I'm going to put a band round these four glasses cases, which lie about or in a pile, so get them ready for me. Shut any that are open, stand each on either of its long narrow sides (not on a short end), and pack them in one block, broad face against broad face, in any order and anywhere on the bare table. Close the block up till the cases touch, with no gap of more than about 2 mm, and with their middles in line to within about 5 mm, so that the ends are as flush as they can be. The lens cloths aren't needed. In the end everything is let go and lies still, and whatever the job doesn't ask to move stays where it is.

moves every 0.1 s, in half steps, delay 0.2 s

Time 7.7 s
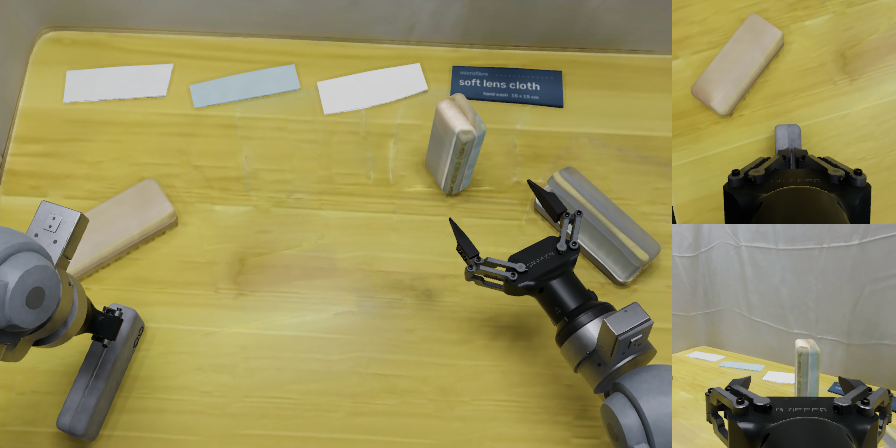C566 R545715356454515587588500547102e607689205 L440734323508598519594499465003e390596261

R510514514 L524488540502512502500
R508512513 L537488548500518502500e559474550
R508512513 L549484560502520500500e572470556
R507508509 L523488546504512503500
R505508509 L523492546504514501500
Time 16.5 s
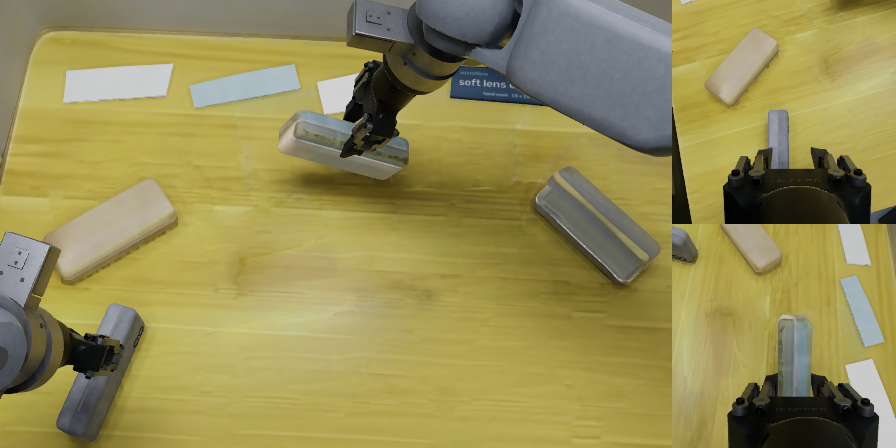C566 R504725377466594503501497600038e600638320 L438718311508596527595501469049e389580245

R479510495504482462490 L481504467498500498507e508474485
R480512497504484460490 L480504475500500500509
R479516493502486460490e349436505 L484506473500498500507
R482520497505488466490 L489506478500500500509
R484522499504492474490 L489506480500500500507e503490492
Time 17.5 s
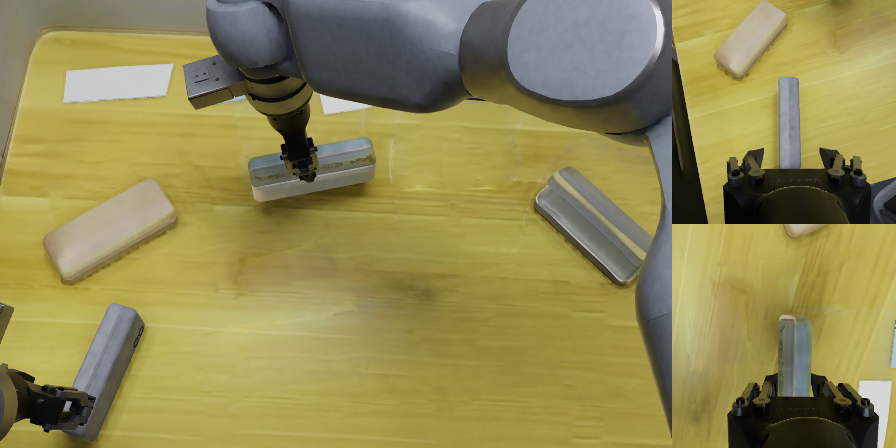C566 R494732372512599503479500598038e550613328 L430721300507596527595502468069e388576236

R496516499 L497502491
R496516499 L497504491
R498510500 L501502496
R500510500 L501502496
R500514502 L499504494
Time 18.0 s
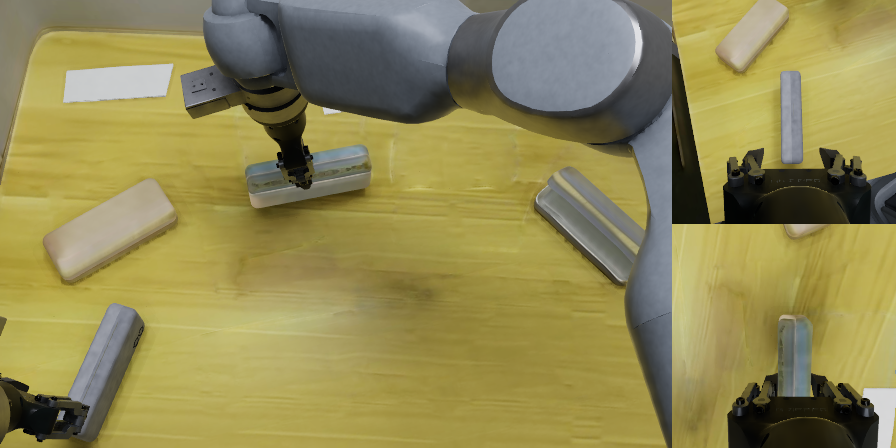C566 R493736372512599502479500598038e549616328 L429721298507596527595502468069e387577235

R500512500 L499506494
R500506500 L501502496
L503502496
hold
hold
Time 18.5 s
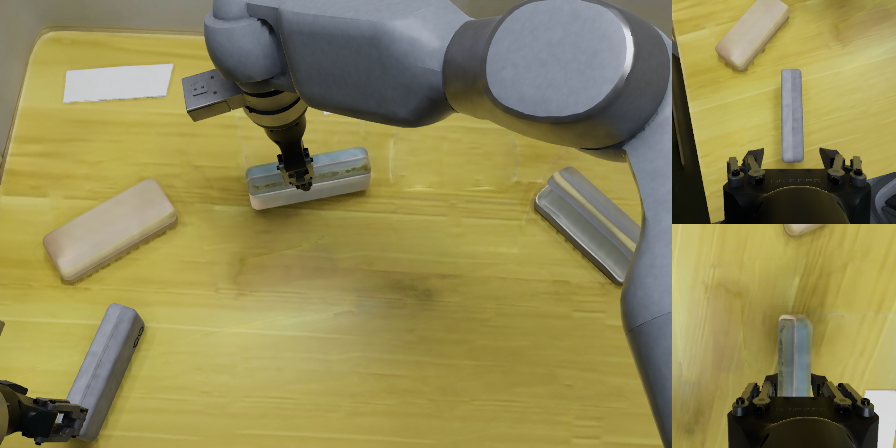C566 R493738372512599503480500598038e548618327 L428722298508596527595502468069e387577235

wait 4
R500504500 L506518523
R500510500 L515534545498498498500
R500512498 L513538559
R502510498498500498490 L508550550500500500477
R502508500 L506562537500500500477
R500508500 L504562527500500500483
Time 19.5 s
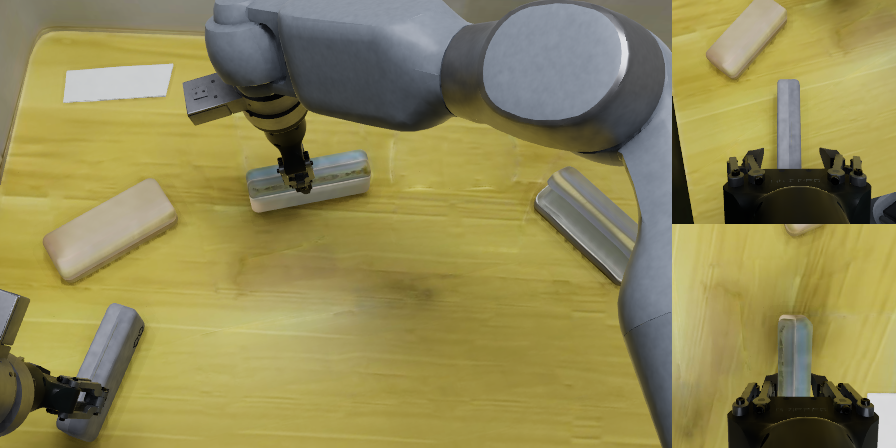C566 R493740372512599502479500598038e548619327 L432729305509596526595499469066e388582245

R502506500 L501544518500500502495
R502506500 L496532510
R502502500500500500514 L499516506502500500460e493518503
R500502500500500500506 L497504504502500500460e493512495
L500500502500498500464
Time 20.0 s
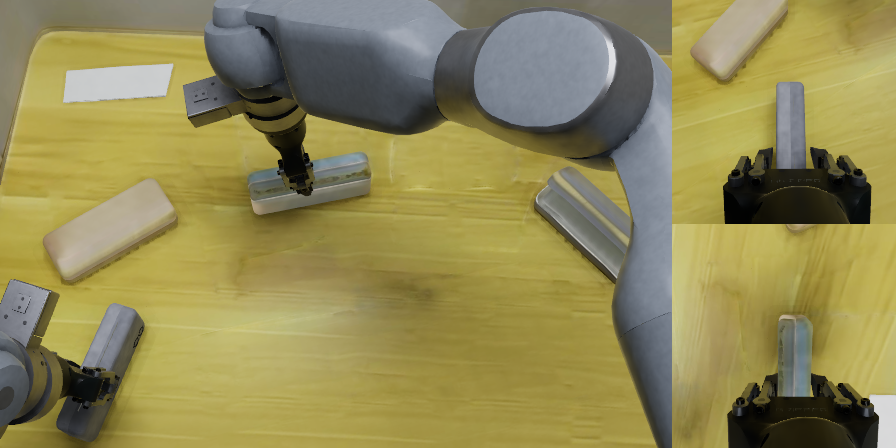C566 R493742372513599502479501598038e546620327 L433741309509596526595500469041e389591257

L500500502500500500465
L502500502500500500465
L502500502500500500465
R500482498 L502478502500502500490
R500464498 L502456502500506500490
R500462502 L512438512500510498490
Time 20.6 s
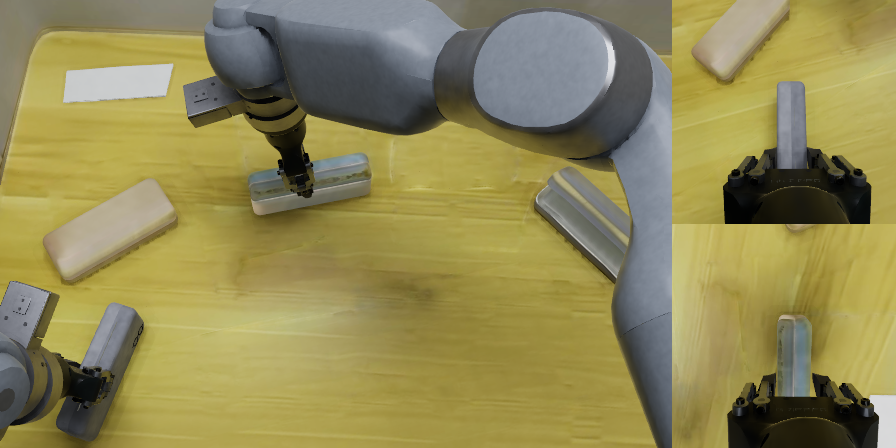C566 R493741372513599502479501598043e547619327 L432740309508596526595500469035e389590255

R500470500 L518434513500512500490
R501478496 L518434517502512500490
R519456495499504504500 L536428528502520500490
R540432492499506508500 L548420540502528500490
R561438497499508506500 L553432549502528500490
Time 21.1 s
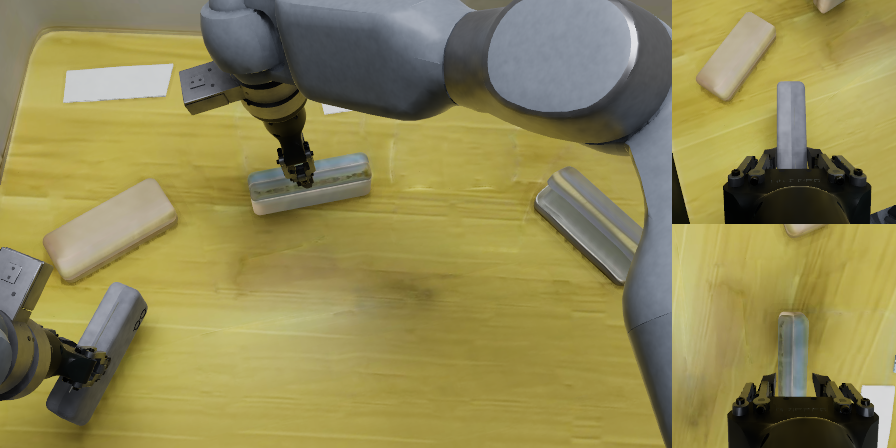C566 R494734372512599502480501598043e550614327 L436726312511596524592499460035e391581251

R568462491499508506500 L543452547502522500490e552454532
R571476485499506506500 L544460543502522500490e559454538
R548482489 L524474530502514500490
R544486489497506504494e538466490 L527480533502514500490
R557488487497510506494e549460485 L540480539502520500490e551478538
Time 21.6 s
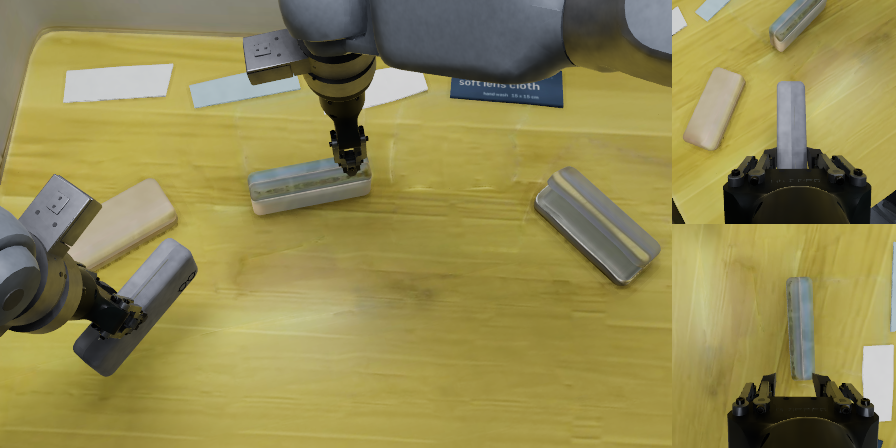C566 R509722370506600501486500599043e568600327 L449712322517596522580499440035e403570258

R580484492499512506500 L553476549502524500490e564474544
R550490492499506504500 L527486533502516502490
R547492487499508506494 L529492535502516500490
R557492487499510508494e544464479 L545496537500522500490e548496540
R575490489497514508500e548458475 L555492551502524500490e558496546
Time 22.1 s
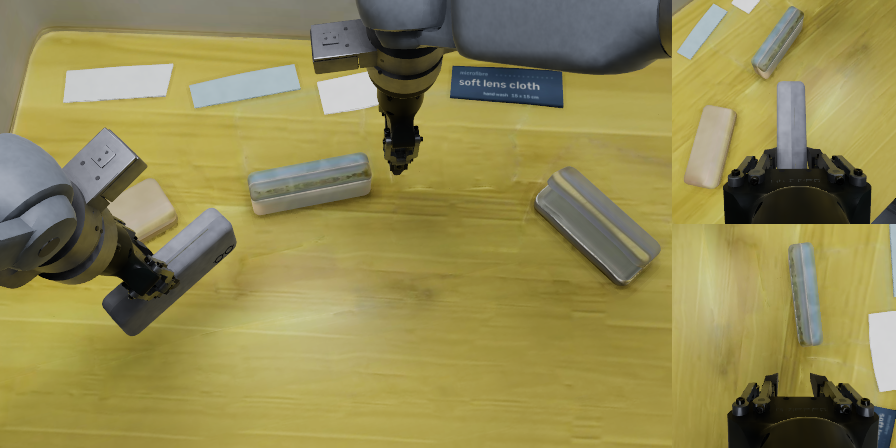C566 R521720368502600500493501600037e580594324 L458709329520596519570499428035e412567264

R554492494500508502500 L533494538502516500490
R550496492499510504494 L531500535502514500490
R559498485497514506494e538474478 L542506539502520500490
R575498487497516506500e543470472 L557506547502524500490
R552496492500510502500 L533502536502516500490
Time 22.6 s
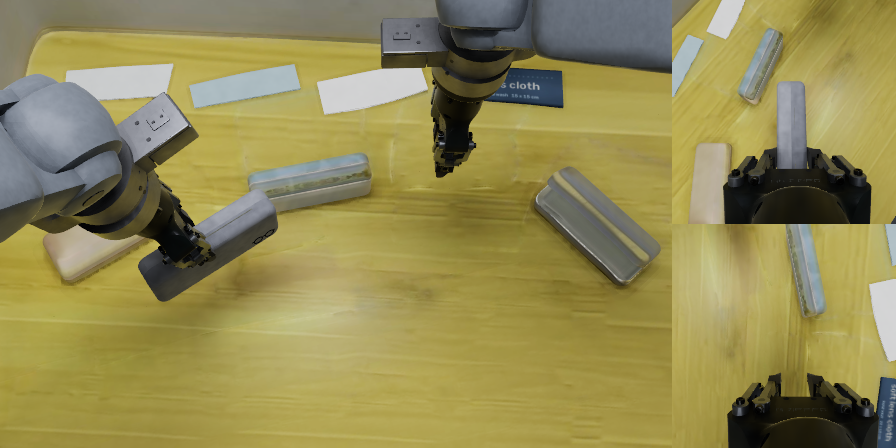C566 R537719366495600498504502600028e592588319 L471709339524596514554499416035e422569274

R550498492499512504494 L533508536502514500490e508530528
R559498487497514506494e532480477 L540518539500518500490e511544536
R575500487497518506500e535478473 L556522543500520498490
R552498494500512502500 L535512536502512498490
R550500492500514502494 L528516531502512500490
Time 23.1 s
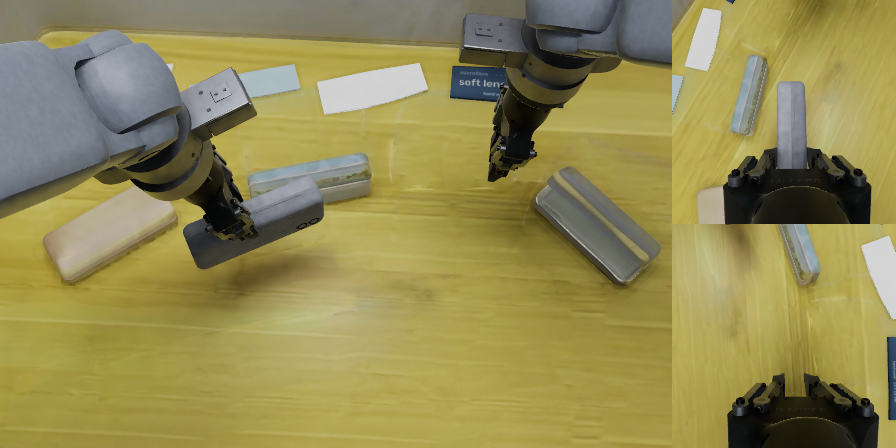C566 R551719364491600498514504599022e600584314 L480712346525596510540499408035e427576283

R558500489497518504494e530488478 L531528533502516500490e507552532
R573504487497520504500e530488474 L541536535500516500490e507564535
R573504489500524502493 L537540534500512498490
R571504487498528502494 L535542536502514498490
R548502489498518502500 L521528522500510500490
